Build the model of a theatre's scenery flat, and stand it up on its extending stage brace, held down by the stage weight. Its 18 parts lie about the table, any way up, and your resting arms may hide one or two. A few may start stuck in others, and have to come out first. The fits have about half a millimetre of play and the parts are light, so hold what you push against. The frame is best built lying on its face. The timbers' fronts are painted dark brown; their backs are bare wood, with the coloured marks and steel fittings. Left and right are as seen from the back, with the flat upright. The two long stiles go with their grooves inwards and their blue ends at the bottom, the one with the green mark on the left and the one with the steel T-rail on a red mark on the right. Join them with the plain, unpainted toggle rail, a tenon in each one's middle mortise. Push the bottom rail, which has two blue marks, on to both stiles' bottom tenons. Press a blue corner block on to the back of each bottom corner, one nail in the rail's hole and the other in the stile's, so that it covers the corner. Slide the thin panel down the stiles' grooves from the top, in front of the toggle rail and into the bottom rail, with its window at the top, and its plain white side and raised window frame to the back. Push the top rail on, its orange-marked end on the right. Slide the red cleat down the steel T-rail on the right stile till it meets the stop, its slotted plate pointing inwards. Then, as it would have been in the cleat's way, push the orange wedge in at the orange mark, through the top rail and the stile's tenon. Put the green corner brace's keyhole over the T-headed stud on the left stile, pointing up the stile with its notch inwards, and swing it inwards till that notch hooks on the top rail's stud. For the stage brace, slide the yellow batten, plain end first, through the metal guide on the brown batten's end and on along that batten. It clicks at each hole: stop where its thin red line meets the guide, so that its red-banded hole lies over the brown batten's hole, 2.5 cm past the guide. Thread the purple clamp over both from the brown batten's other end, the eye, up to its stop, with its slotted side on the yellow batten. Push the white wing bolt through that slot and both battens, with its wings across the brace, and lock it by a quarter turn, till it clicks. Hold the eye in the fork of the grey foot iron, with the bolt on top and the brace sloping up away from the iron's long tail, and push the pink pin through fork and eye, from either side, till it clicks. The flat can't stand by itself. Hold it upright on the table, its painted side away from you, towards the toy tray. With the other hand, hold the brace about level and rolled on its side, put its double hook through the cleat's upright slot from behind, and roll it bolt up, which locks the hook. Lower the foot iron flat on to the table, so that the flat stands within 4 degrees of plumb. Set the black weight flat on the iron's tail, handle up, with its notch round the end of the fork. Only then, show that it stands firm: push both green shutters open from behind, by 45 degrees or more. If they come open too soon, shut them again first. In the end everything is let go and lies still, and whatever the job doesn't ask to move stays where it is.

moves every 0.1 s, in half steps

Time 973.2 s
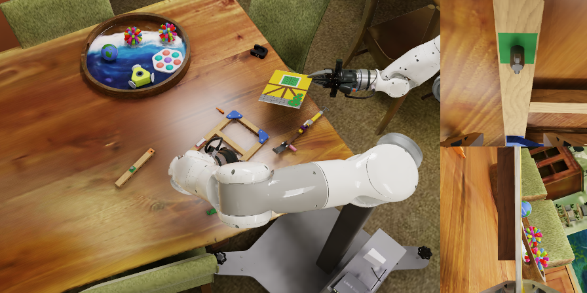C560 R576781487401505511499406534003e686706472 L515788409547571552426500567032e510677327

R495470489480500502497
R492468485477498503497
R493474491484498502497
R495474491484498502497
R495470489480498502497
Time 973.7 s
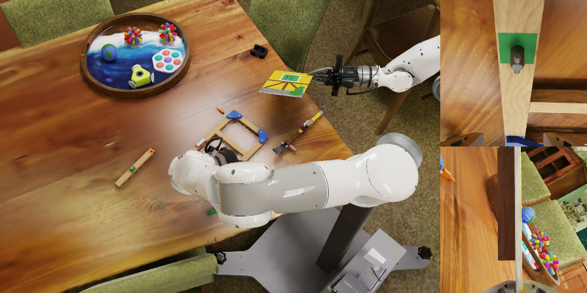C560 R575775485401506508499414550003e690702471 L515788409547571552426500567032e510677327

R493468487478498501497
R493476491484500502497
R493476489484500502497
R494474485478498501497
R493468487475498503497
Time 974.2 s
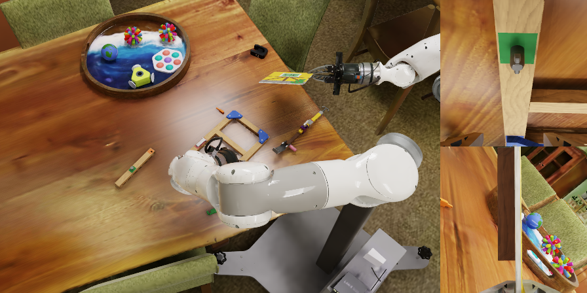C560 R574769482400507506499425566003e693698469 L515788409547571552426500567032e510677327

R495478491486498502497
R495480491484498500497
R493476487476500499497
R492470485476500501497
R492470483473498503497
